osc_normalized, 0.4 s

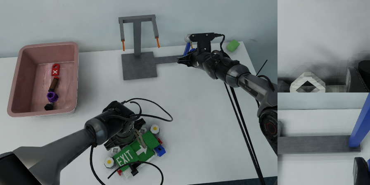R 531 -256 87, 69 0 -73, 0 -100 0, 17. L 263 19 21, 0 -6 -100, 48 -88 5, 22. Camera 95 1 703, 45 -5 -89, -12 -99 0

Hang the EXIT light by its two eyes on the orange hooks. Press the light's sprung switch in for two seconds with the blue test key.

[-0.031, 0.006, -0.001, 0.000, 0.000, 0.000, 0.92, 0.000, 0.000, 0.000, 0.000, 0.000, 0.000, 1.00]
